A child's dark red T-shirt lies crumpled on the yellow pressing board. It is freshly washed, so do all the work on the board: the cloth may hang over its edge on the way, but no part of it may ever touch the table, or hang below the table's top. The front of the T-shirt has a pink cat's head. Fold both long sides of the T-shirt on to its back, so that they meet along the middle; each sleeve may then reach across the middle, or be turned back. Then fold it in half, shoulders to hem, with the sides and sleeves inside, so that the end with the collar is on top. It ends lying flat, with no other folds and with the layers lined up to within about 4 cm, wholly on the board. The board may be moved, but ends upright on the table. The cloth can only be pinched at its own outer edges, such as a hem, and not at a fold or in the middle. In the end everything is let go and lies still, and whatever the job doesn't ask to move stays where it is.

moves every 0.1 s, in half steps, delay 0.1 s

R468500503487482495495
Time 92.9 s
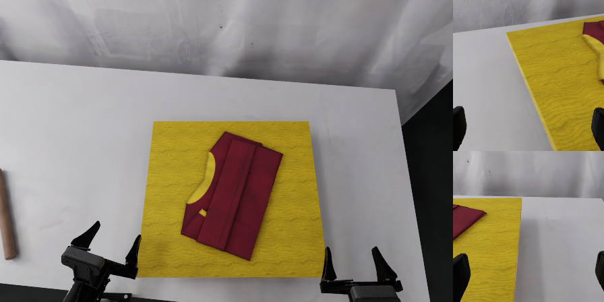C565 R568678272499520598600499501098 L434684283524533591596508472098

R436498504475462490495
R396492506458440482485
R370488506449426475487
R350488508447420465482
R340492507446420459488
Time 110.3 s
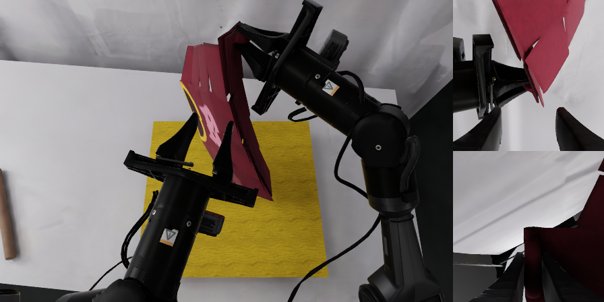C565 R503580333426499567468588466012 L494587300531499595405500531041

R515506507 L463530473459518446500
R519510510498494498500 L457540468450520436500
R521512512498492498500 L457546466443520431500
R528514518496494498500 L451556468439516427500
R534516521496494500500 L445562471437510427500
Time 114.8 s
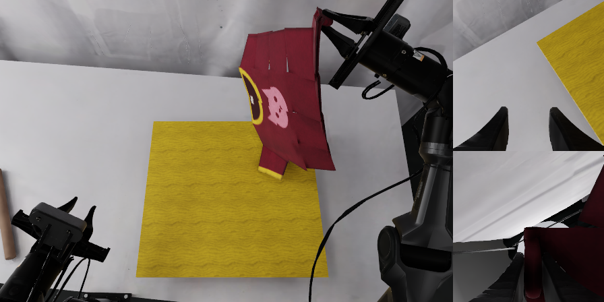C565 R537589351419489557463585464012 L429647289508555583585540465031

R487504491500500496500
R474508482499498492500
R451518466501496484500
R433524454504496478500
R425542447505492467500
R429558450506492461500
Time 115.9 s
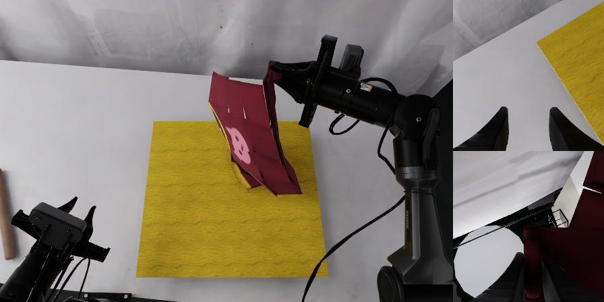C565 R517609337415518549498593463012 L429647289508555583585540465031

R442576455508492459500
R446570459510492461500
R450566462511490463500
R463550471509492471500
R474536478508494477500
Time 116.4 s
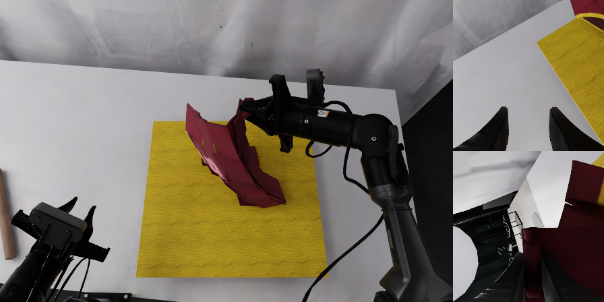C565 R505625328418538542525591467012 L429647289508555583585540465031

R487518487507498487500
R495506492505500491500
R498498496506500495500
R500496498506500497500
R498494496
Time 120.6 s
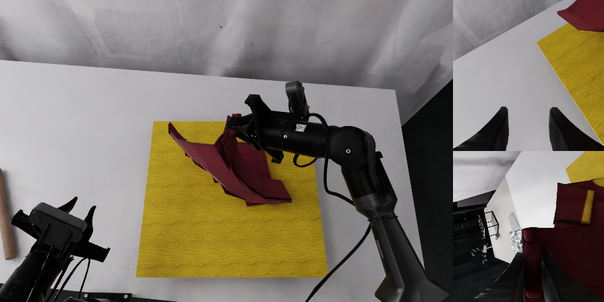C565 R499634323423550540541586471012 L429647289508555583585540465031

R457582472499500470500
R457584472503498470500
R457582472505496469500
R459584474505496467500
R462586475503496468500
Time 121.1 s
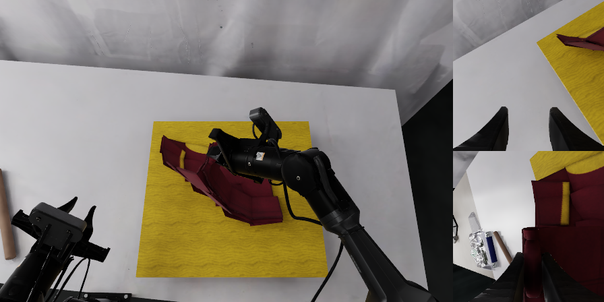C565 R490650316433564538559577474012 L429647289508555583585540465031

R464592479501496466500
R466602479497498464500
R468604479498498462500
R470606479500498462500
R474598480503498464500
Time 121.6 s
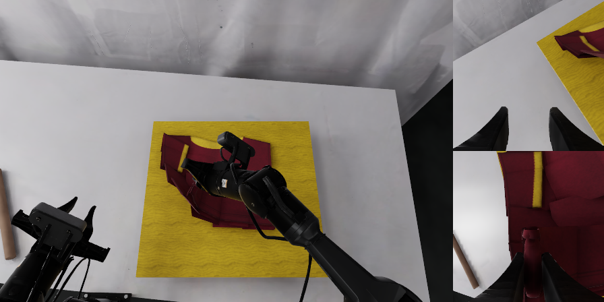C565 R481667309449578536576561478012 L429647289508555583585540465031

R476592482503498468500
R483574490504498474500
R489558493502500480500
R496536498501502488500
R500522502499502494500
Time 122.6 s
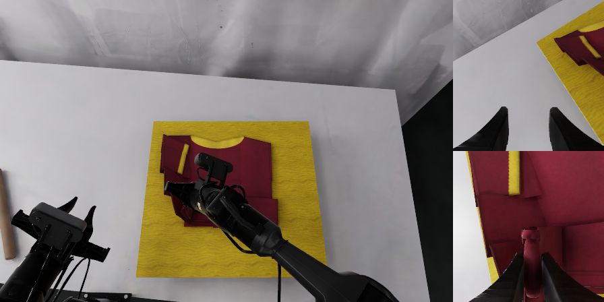C565 R476681305463585538587546482012 L429647289508555583585540465031

R504512502
R504510500
R504504500
hold
hold
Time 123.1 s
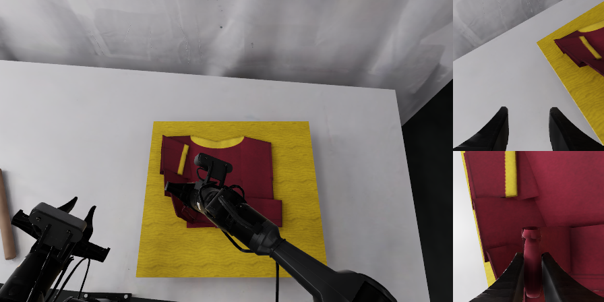C565 R477683305464585537587545482012 L429647289508555583585540465031

hold
R490508499499498494500
R476512500499496490500
R458524504501494484500
R446534503500492480500
R446544503502494476500
R448548505502496476500
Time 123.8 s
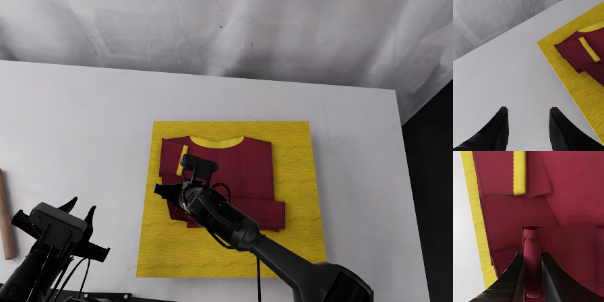C565 R470688306470588536592537485012 L429647289508555583585540465031

R460546506504498476500
R467540507504500478500
R478528506504502482500
R484518505505502486500
R490502505503502494517
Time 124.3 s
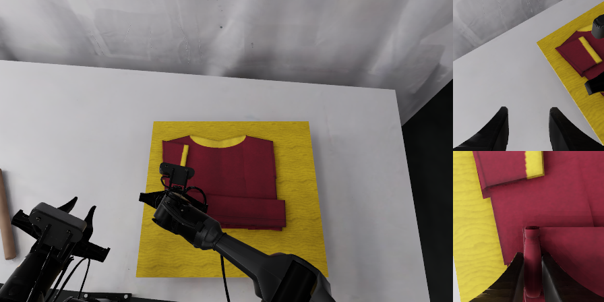C565 R463700306486592536597519487012 L429647289508555583585540465031

R494494505502500498517
R500482496502500502509 L500500502498502504500
R501470490 L500502500499506508500
R508454483502494500500 L502502500497510512500
R516440480504490500500 L504504502496512516500
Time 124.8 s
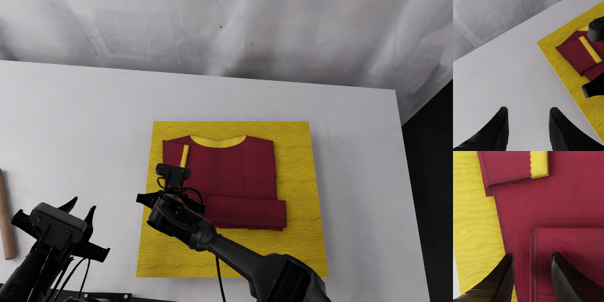C565 R463699306488592537598517487028 L429647289508555583584542465031

R528434477504474496500 L512512501494518519500
R538436476505460489500 L518518500490522519500
R552446479504444484500 L526526500486526519500
R565454482502434478500 L532534499484530520500
R573458487504428478500 L538536498482532520500
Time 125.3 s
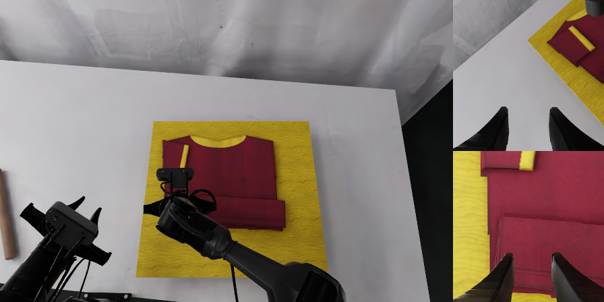C565 R471690300489593535599507511028 L431649289512558580572550453031

R573460489504426480500 L540540498482534520500
R573462489506424481500 L540544496480534522500
R571462489506424483500 L540544496478534522500
R575468487507426485500 L544554498474536522500
R579472485507426485500 L546558498472536525500
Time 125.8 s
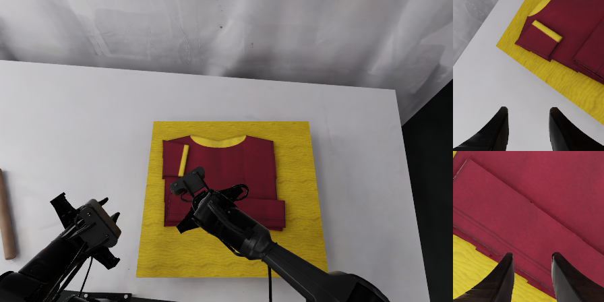C565 R489686297490595528580491559028 L439656289521568570552553433031

R587482480507428485500 L558568501468542525495
R592492477505428486500 L566578502462544528495
R598500473503432486500 L573586503459546530500
R600506473503436488500 L577588503459546532500
R592506473503444492500 L571582504463542530500
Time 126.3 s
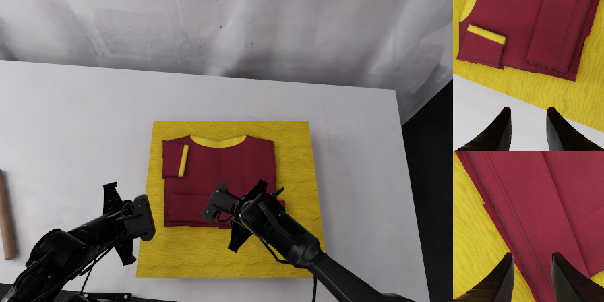C565 R510686291492597522540483590028 L452671291523586545519541411026

R584506478503450494500 L565576504464538525500
R565502484506460497500 L552562501472530521500
R549500489506468499500 L542548498477524516500
R524494498506482503500 L526528496485514511500
R504490504505492506500 L511514493491508507500
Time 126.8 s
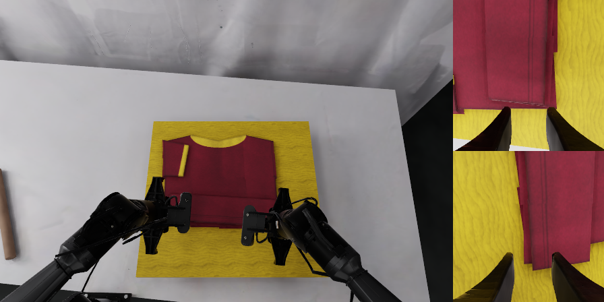C565 R528689285493598517509483598028 L463685293516596522494523403026

R495488507505498508500 L503504492494504505500
R491486507505500508500 L501502492496502502500
R491486507505500508500 L501502492494502503500
R491488507505502508500 L499502494494502503500
R493488507505502506500 L499502494
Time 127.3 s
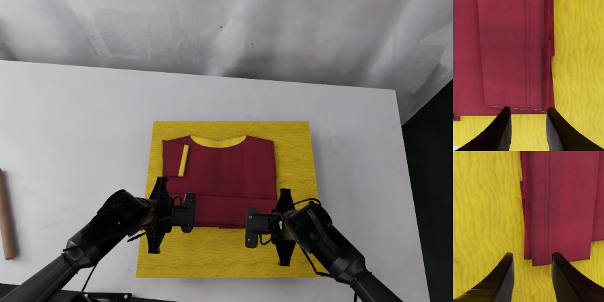C565 R528689285492598518507483598028 L464686293515597520492521403026

R494492505
R496494502
R498496502
R498498502
hold
R501512506 L506514501
R501528510500498502500 L510530501502498500500
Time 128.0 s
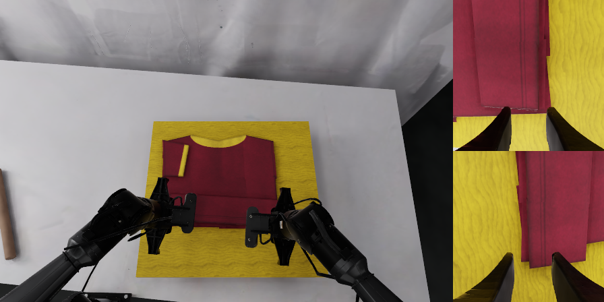C565 R528688286490598519508481598028 L464687292515597518491519402026

R505554514 L518554504502496500500
R507580513 L521574506502492500500
R507580511496498496500 L515570509502492500500
R505568508 L511556511504494500500
R502550504 L505538512
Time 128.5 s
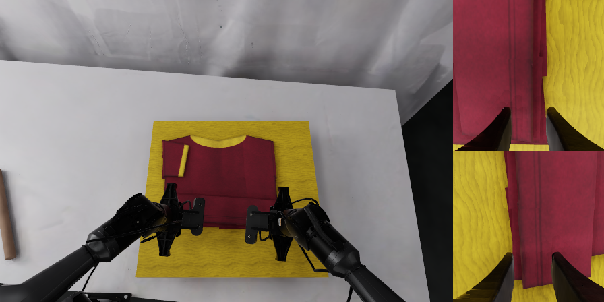C565 R528697289488597521508480598028 L468697292514598517493518402026

R502538500 L503528510
R504528498 L499518508
R505522493 L498512504
R505518493496498496495 L496508502502500500495
R505518491496498496495 L496508502502500502495
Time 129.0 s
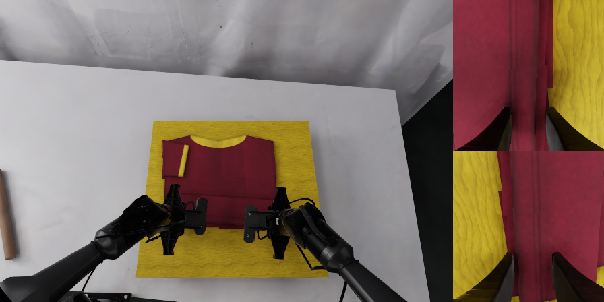C565 R527701291488597521508479598025 L469701293514597518494519402024

R507518491496498496492 L496508502502500502492
R507516491496498496492 L496508502502500502492
R505514493496498496492 L496508498500498500492
R505512493496500498492 L496506498500498502493
R505512493496500498493 L496506498500498500493
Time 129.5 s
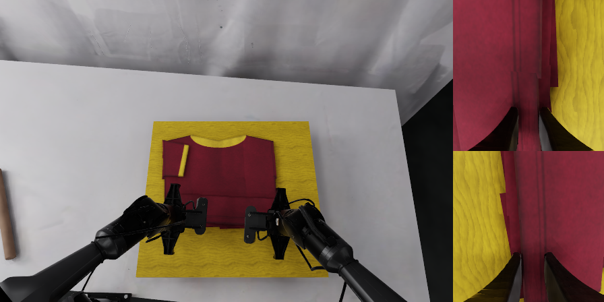C565 R527701290488597521507480598015 L469701293515597519494520402015

R506510495496500498494 L496506498500500502494
R506510495496500498495 L496506498500500502495
R504510496496500498495 L496506498500500502495
R504508496498502498506 L496506498500500500506
R504508496 L496506498
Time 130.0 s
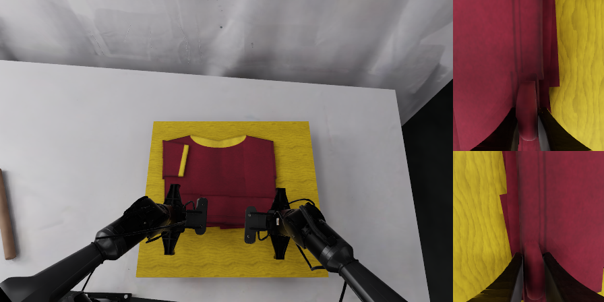C565 R527701290487597521506480598013 L469701293515597520495521402014

R504508496 L496506498
R503508494 L496504498
R503508494 L496504498
R503508494 L496506498
R503508494 L496504498
R503508494 L496504498
R506488501506502495500 L499482506508508501500
R511470509516502497500 L503456512520516500500
R516442519530504495500 L508420523534524499500
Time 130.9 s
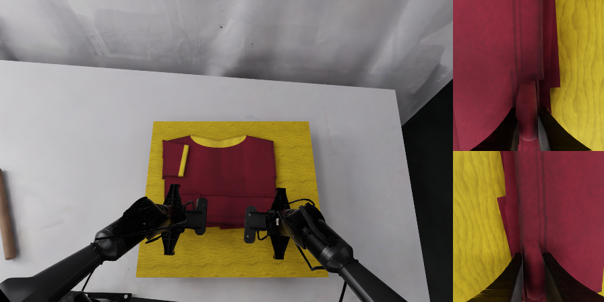C565 R527701290488597522508479597013 L469701294515597521494522403014

R517416531542504496500 L515390531546530496500
R512386543555506503500 L522364538554532495500
R506370548559506507500 L524350542558532497500
R507364550561508510500 L524342544558530499500
R504362548561508510500 L522342542558526501500
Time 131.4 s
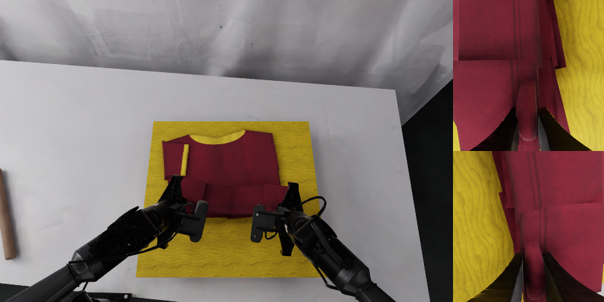C565 R533689296493589546512455589013 L472681299522586545475550417014

R504360548559508513500 L520340540556524501500
R504356546560508515500 L518338541556520501500
R502352546558508517500 L518338539555518503500
R500346546560508519500 L517336537555514503500
R500342544558508521500 L515336537555510505500
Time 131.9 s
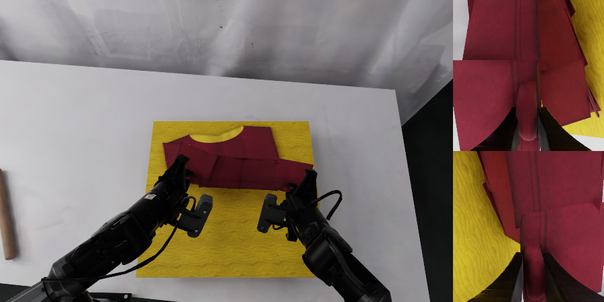C565 R536667306495566575520427565013 L479651309531563571461576448014

R502340542558508521500 L515334535553508503500
R504338540556506521500 L513336537553504505500
R505338538556506521500 L515340537551502505500
R505336536556506521500 L515342535549500506500
R511336533554506521500 L513342535549496506500
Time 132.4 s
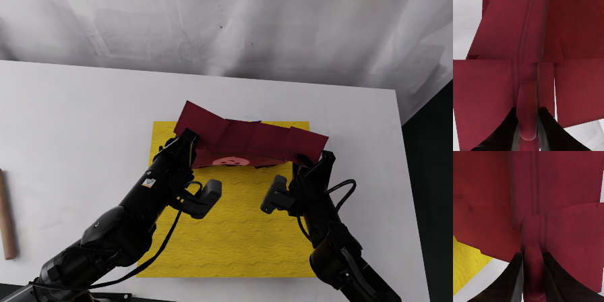C565 R537647315496542591529414541013 L483624316533540585457587476014

R513336533554506519500 L511340533549494504500
R513340531552504517500 L511340533549490504500
R511346531550504515500 L509342531548488502500
R511350527547504514500 L507346528548486500500
R508366521541502512500 L500366522540486498500
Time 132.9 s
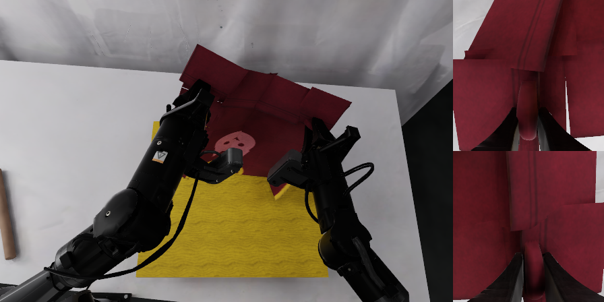C565 R539624324498513599538408513013 L490596324530512595454588503014

R509380513537502511500 L496384516534486497500
R507402505529500507500 L489418509524488494500
R504418498522498504500 L482442504515490493500
R499424494516498497500 L474464500509494485500
R495424492515498491500 L466476499506494477500
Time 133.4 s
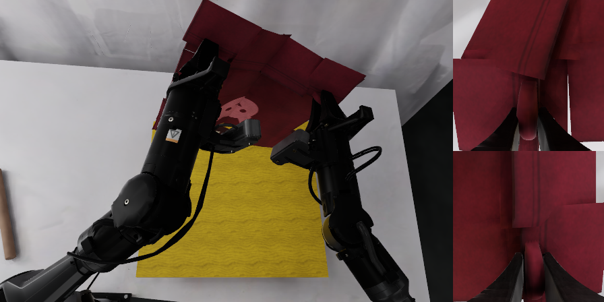C565 R540611329498498600540408499013 L492582328524495597453587516014

R493416493514496481500 L458484502503494468500
R491412495516496476500 L452486500505496463500
R489406495517496470500 L446484501506498457500
R487406493517494470500 L444482499506498455500
R489406493517494470500 L446482499506500457500
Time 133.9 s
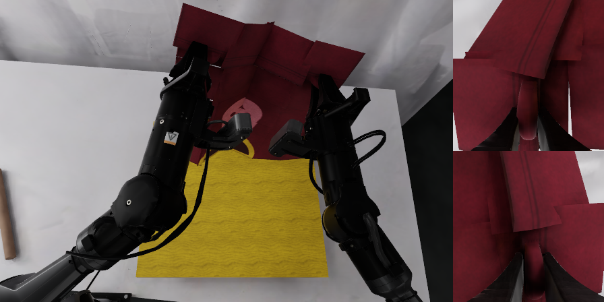C565 R537603331495495600523403496013 L488586330521493598469594514013

R489408491518496472500 L448482499506500457500
R491414491518496474500 L454482498507500463500
R495420488518496478500 L457478496507500465500
R497428484517496484500 L463476493506500473500
R498434482517498490500 L465474493506500477500
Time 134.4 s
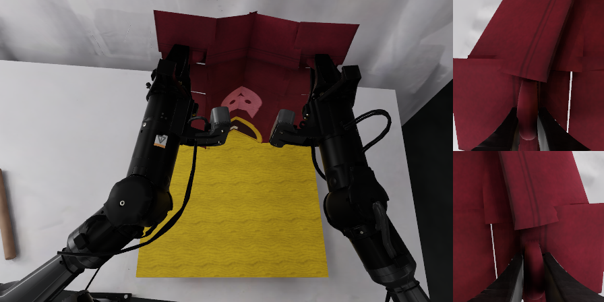C565 R534594334490492599502400492013 L482589332519489598490599513013

R500440480514498497500 L471472491506498483500
R504446480512498501500 L475470490507498489500
R504448478512498503500 L477468490507498491500
R506450477513498505500 L477468488505498493500
R506450477513498505500 L477468488505498493500
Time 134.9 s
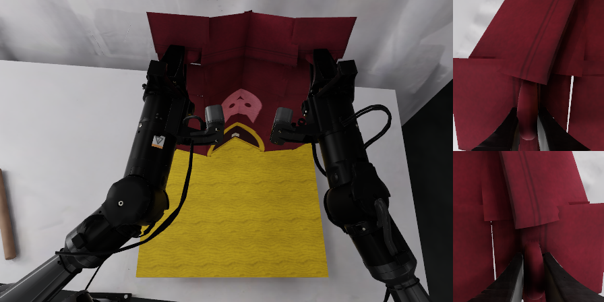C565 R534593334489491599496401490013 L481589333518487597496599514013

R506450477513498505500 L479468488505498493500
R506458479511498505500 L481474492505498493500
R506468483506500503500 L487480495
R505478487 L492486497
R503490494 L496490498
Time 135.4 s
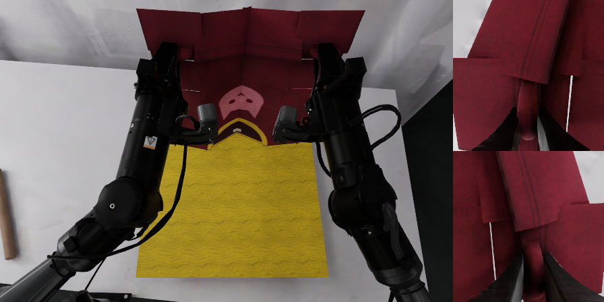C565 R534587332488486598498401486013 L478586332518485597498599516013

L498496500
R500504500
R500504502
R500504502
hold
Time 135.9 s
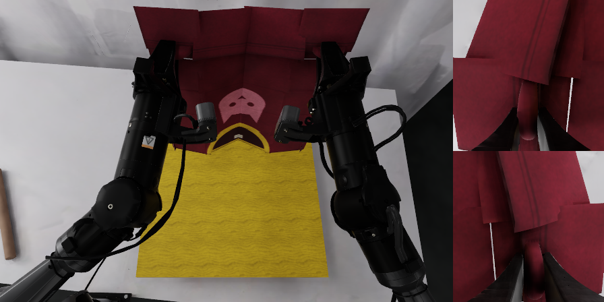C565 R535586332489486598498401485013 L478585331517484597499599516013

hold
hold
hold
hold
hold
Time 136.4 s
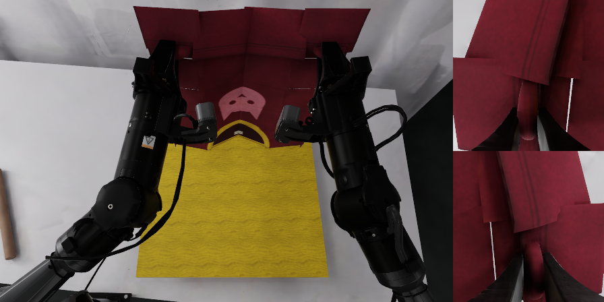C565 R535586332489486598498401486013 L478585331517484597499599516013

hold
hold
hold
hold
hold
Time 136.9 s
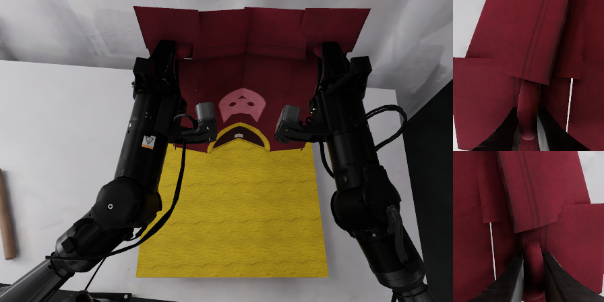C565 R535586332489486598498401486013 L478585331517484597499599516013

hold
hold
hold
hold
hold
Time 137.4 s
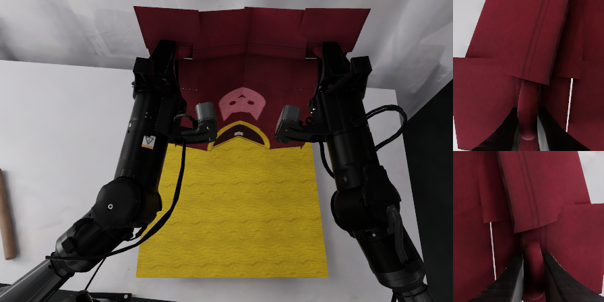C565 R535586332489486598498401486013 L478585331517484597499599516013

hold
hold
hold
hold
hold
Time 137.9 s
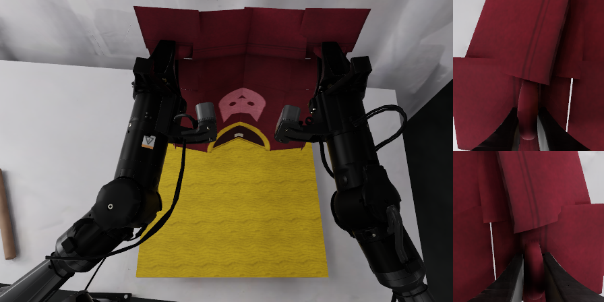C565 R535586332489486598498401486013 L478585331517484597499599516013

hold
hold
hold
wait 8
R501506516 L501504516
R505512534 L503508534500498502500
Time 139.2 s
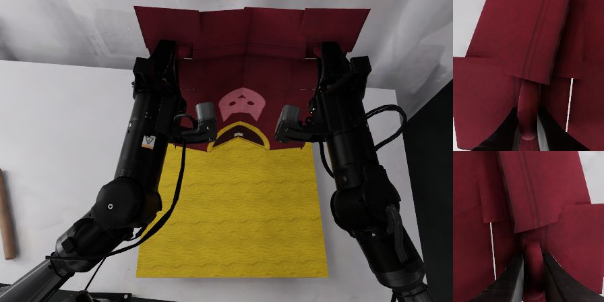C565 R535586332489486598498401486013 L478585332517484597499599516013

R506522564 L510518563
R510526585 L518524585
R509534598 L521530596
R509538600 L521534598498506500500
R506546586498498498500 L518544585496506500500
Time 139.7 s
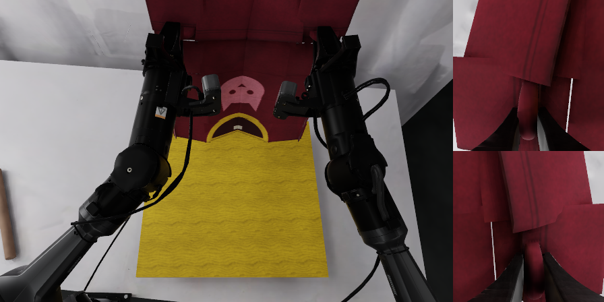C565 R536593347490487599499401487013 L479590347514485598498599516013

R505552574494498499500 L513550573492504501500
R502556564492498499500 L510558563492502501500
R503556558492500499500 L508560560490502501500
R503560558492500499500 L507562558490502499500
R503560558492500499500 L507562558490502499500
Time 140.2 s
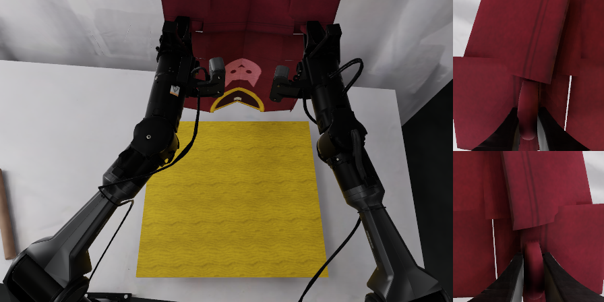C565 R537605363490493599498400492013 L480603363515491599496599509013

R503560558492500501500 L507560556492502499500
R505560556492500501500 L507560556492502499500
R504560548492500501500 L504562548490502499500
R504562540490500501500 L504562540488502497500
R504556522490500501500 L504558522488502497500
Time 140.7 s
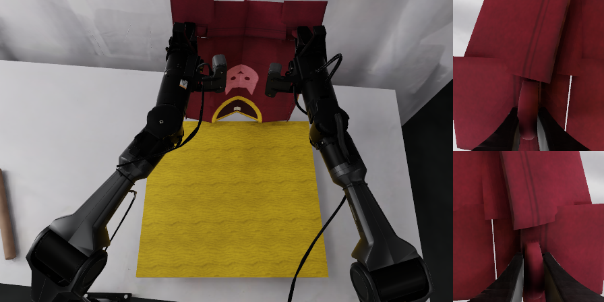C565 R537620374490500599498400500013 L481617374515499599496600502013

R503552506488500499500 L503552508488502497500
R504536474488500499500 L502538474488502497500
R503526447488500499500 L501528448490502499500
R502506415490500501500 L498510416492502499500
R502486393 L500490392496502496500
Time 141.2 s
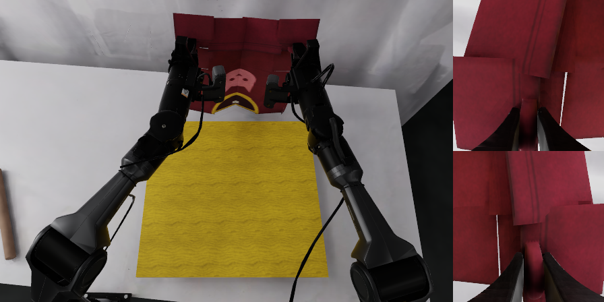C565 R537631372489509599497400509013 L480628372515508599495600493013

R499484384494502505500 L497486382496500496500
R499490382492502505500 L493490382491500495500
R500502388486502503500 L492504388486498495500
R502512391482502502500 L490514392478498498500
R502520391476502500500 L490524392472498499500
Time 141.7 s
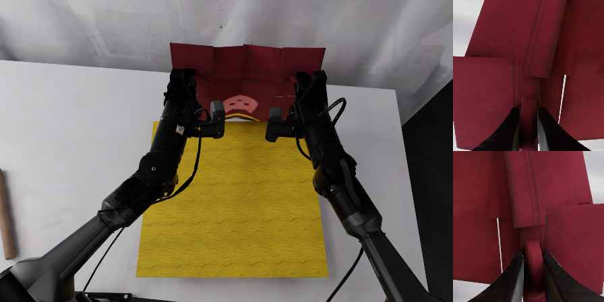C565 R536628349489515598499401515013 L480625349517512598497599488013

R502526387472502501500 L490528388468498499500
R499532378460502502500 L489536379460498500500
R498538370452504502500 L490542370452498500500
R495548364446498501500 L490550366444500503500
R495554364442494501500 L489558364438504504500
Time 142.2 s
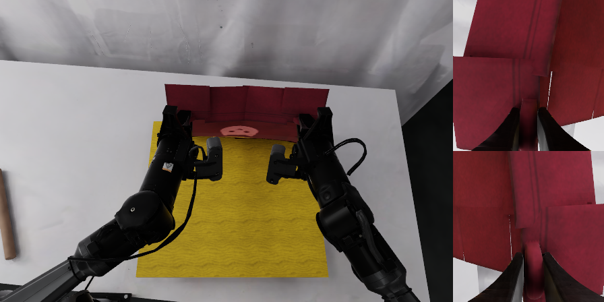C565 R536633325492538592502408539013 L479630326515536592499593464013

R497570376446494503500 L491572376444506501500
R494584388452494504500 L493586386450506499500
R495598398458496502500 L494602396456506500500
R495610402460496500500 L495614400458504502500
R497612404462498500500 L495614402460502502500
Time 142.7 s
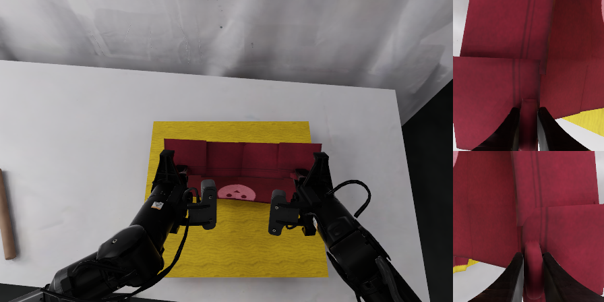C565 R535650299488569571501429570013 L477648301516567572497574432013

R497608406464500501500 L493612402460500502500
R497602408466502503500 L493604404464500499500
R497596408468502503500 L495600402466500497500
R499592408470502505500 L495596404468500497500
R499590408472502505500 L495592404470500497500
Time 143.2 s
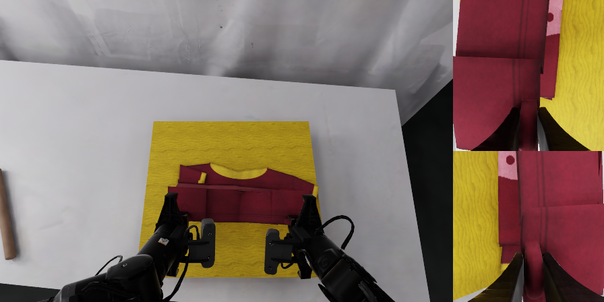C565 R534670281488584553502447585013 L475668283515582555497556417013

R501588407474502500500 L497590406470500499500
R502588409474500498500 L501590405470502501500
R502584417472500499500 L502586413470502501500
R503582425472498499500 L501584420470502501500
R502578434472498501500 L502584430468502501500
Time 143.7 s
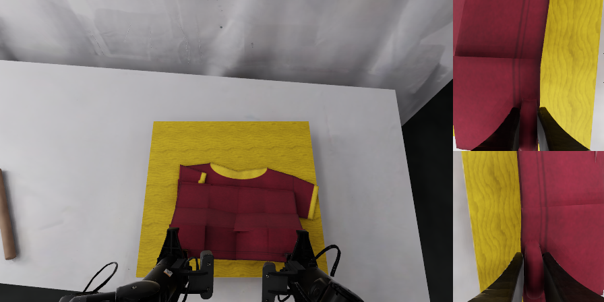C565 R534686263489592537502463593013 L474685266514591539497540408013

R501576442472498503500 L502582434468504501500
R499570450474500502500 L503576442470502501500
R498566454474500500500 L501570446472502501500
R499554464480500500500 L500556456476502502500
R501544472484500497500 L499544466482502502500
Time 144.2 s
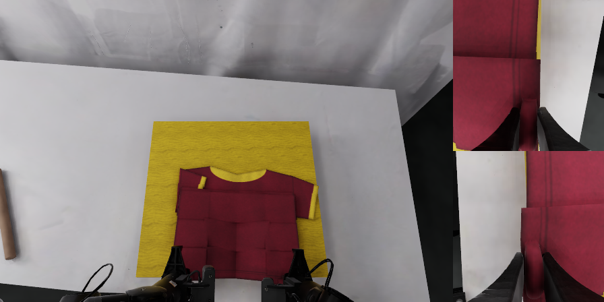C565 R533698253487597520503480598013 L474698256514597522498523403013

R503528484490500499500 L498528478488502501500
R503518490 L499518486492502501500
R505514493 L497514490
R506512495 L497512490
R506512495 L497512490
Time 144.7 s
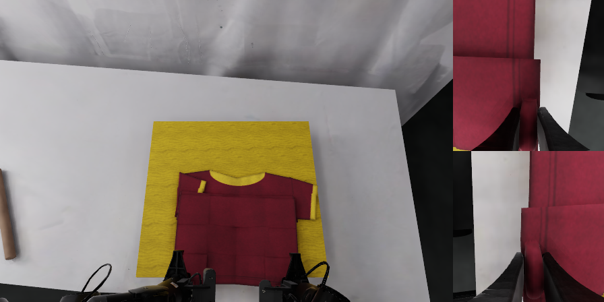C565 R533701252487598517503483599013 L475700254514597519498519402013

R506512495 L497512490
R506510497 L497508492
R504506498 L498504496
hold
hold
